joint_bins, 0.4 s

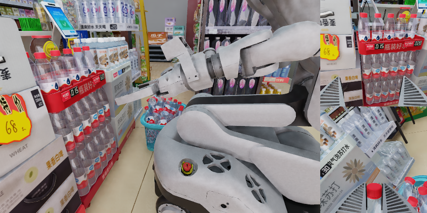R joints -91 -7 19 -133 64 -20 -24, 460 -405 510, 87 -21 -44, -46 -66 -59, 30. L joints 128 -4 -8 -163 -5 18 -7, 337 253 613, 92 -2 -38, -2 -100 1, 119. Camera 88 673 782, 32 -86 -40, -94 -35 0

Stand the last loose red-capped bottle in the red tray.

134 116 98 108 92 128 121 0 128 128 128 128 128 128 128 253
